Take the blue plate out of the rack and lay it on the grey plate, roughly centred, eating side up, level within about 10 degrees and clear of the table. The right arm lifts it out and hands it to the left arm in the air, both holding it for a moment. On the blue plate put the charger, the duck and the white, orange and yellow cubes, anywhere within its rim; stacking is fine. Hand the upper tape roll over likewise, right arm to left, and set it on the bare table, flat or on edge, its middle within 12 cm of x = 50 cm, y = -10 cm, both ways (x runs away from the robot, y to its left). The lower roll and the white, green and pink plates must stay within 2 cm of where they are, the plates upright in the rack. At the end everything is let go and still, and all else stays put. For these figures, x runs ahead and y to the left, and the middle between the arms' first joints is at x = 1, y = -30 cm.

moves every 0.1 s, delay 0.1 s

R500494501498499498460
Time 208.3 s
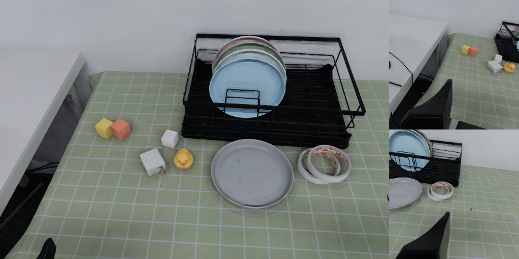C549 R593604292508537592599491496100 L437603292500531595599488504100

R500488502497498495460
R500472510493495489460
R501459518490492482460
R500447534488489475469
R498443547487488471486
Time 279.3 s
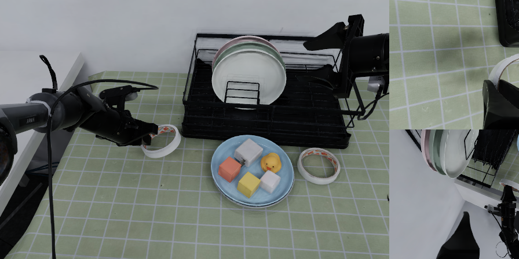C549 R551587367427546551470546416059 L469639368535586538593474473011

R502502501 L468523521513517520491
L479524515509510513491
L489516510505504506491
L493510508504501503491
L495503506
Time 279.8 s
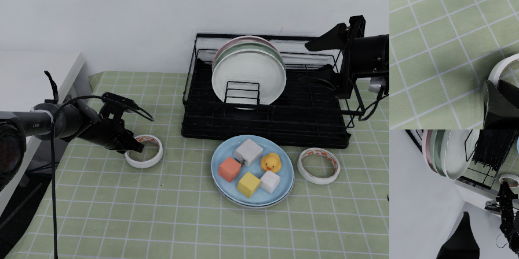C549 R552588368428546552470546417059 L459649374525587543587499451011

L495500505
L495500504
L495500504
L495500503
L495500503
L496500503
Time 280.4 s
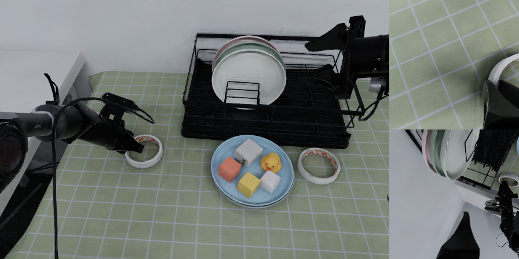C549 R552588368428546552470546417059 L459649375525586545587500451011

L497500502
hold
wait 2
L500499501500500500517
L500499500500500500517
L500499500500500500512
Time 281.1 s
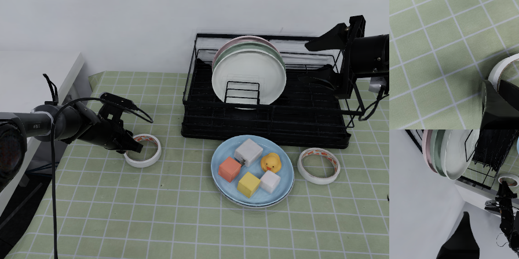C549 R552588368428546552470546417059 L458649375524586545588501452020

hold
L499495498
L498490495
L495473488
L493457482
L492442477499501499534
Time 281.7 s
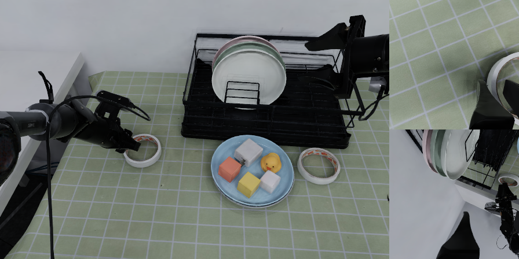C549 R552588368428546552470546417059 L456645374524585546588501453026

L491435474499501499534
L493448476498501500519
L495463480
L497482486
L499494489497501500500
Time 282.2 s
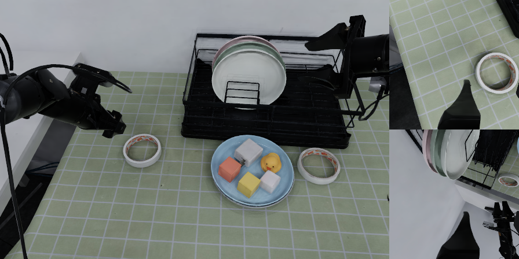C549 R552588368428546552470546417059 L453623369524585547588501453060

L501499491
L501500493
L501499493
L501499494
L501499495
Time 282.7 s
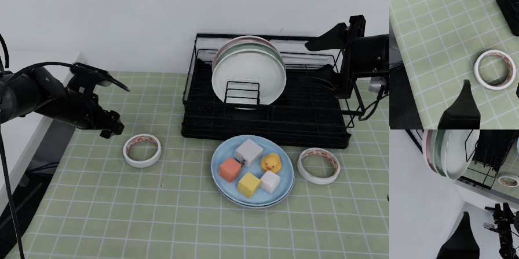C549 R552588368428546552470546417059 L453622367524585546588501452060

L501499497
hold
hold
hold
hold
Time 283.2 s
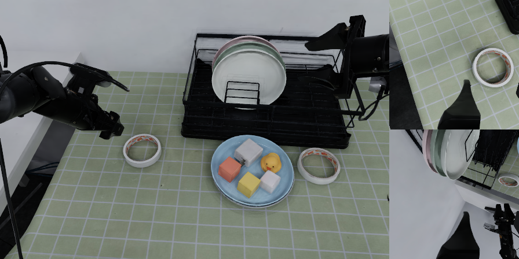C549 R552588368428546552470546417059 L453622366524586545588500452060

hold
hold
hold
hold
hold
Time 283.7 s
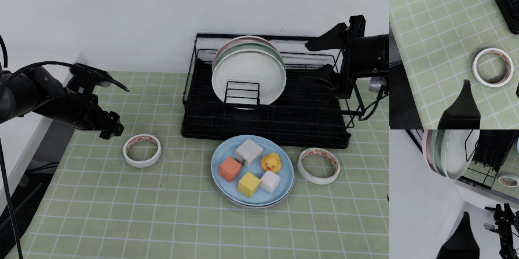C549 R552588368428546552470546417059 L453622366524586545588500452060

hold
hold
hold
hold
hold
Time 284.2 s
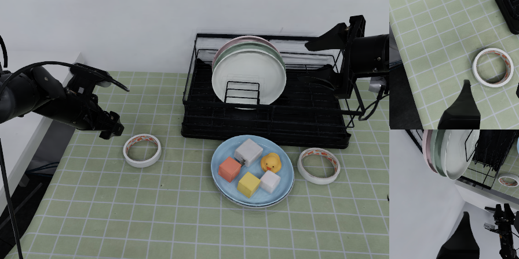C549 R552588368428546552470546417059 L453622366524586545588500452060

done
